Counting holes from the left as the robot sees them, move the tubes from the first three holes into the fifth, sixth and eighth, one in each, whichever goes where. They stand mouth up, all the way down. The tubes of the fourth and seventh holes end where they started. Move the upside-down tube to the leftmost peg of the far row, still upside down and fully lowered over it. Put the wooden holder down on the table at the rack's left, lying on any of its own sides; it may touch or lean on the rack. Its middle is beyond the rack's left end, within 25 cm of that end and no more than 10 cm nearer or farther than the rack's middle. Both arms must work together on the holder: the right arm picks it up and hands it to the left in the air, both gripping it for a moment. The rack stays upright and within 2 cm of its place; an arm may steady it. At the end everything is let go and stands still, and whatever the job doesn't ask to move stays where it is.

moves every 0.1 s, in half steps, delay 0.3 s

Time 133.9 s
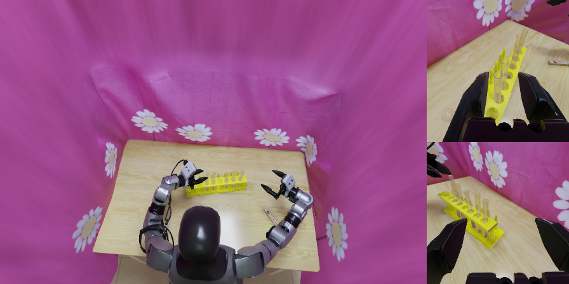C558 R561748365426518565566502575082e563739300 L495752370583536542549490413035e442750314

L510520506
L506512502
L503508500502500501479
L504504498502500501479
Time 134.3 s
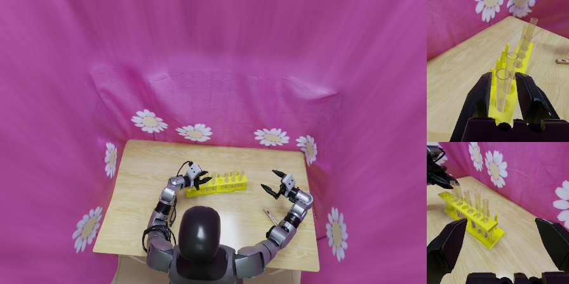C558 R561748365426518565566502575082e563739300 L500761373583536543549490413028e446753313

L504504498502500501490
L504504498502500501493
L504504498502500501493
L503504497499500502494
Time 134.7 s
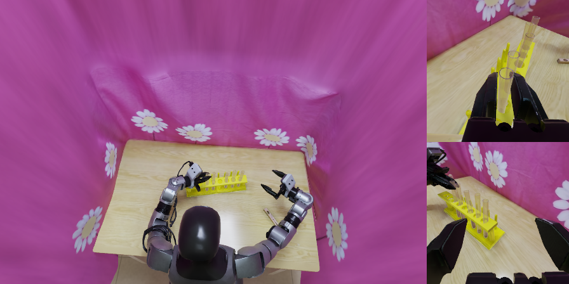C558 R561748365426518565566502575082e563739300 L500762374583536543549491413014e446753313

L501504498
L500504497
hold
hold
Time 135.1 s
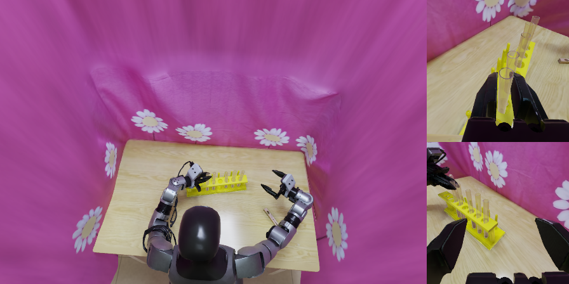C558 R561748365426518565566502575082e563739300 L500762374583536543549492413013e447753313

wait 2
L497490497
L494478495
L496454499
L498428506
L501408511505500497490
L501406511504500495490
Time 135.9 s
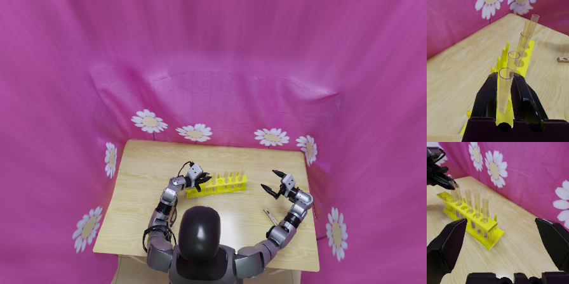C558 R561748365426518565566502575082e563739300 L500761373582539543549490414013e446752314

L499408510
L499408510
L498392506508504497490
L496376502512508495490
